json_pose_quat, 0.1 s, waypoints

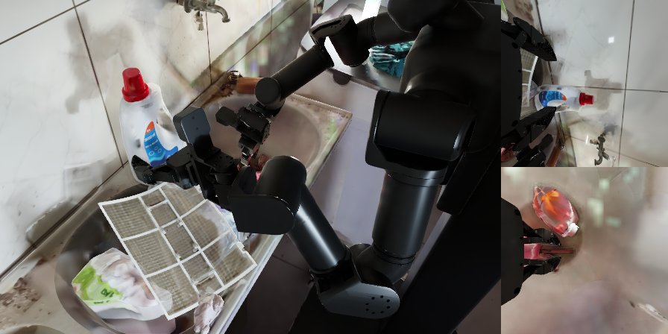R 490 -94 -125, 19 -23 -95, -6 -97 23, 26. L 480 325 284, 93 -27 -26, -27 -96 1, 105. Camera 1 770 868, 34 -60 -72, -87 -49 0
{"right": {"position": [0.490, -0.094, -0.125], "rotation": [0.117, 0.988, -0.017, 0.098], "gripper": 0.026}, "left": {"position": [0.480, 0.325, 0.284], "rotation": [0.089, 0.788, -0.106, 0.600], "gripper": 0.105}}

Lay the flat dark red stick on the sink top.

{"right": {"position": [0.487, -0.093, -0.128], "rotation": [0.112, 0.989, -0.022, 0.095], "gripper": 0.025}}
